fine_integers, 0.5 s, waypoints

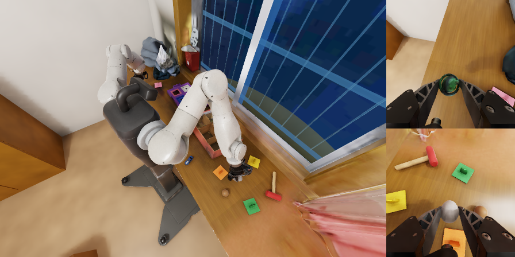R 242 -449 88, 3 -41 -91, -100 -5 0, 35. L 331 703 79, 0 41 -91, 100 -1 0, 41. Camera -110 -435 913, 41 40 -82, 70 -71 0
24191,-44863,8843,20481,-19423,4403,3511,33103,70339,7936,-19958,-19768,-4246,4107

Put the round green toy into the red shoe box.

24169,-44861,8844,20489,-19406,4414,0,34052,69343,8998,-20160,-19783,-4267,0
